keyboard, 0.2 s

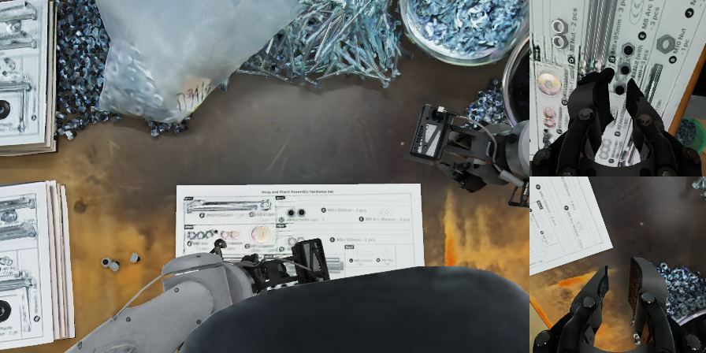R 256 905 189, -40 91 13, 31 0 95, 20. L 11 1018 15, 36 93 9, 22 1 -98, 11. Camera 1047, 0 98 18, 100 0 0

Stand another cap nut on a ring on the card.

R> x1 L> f4 x6
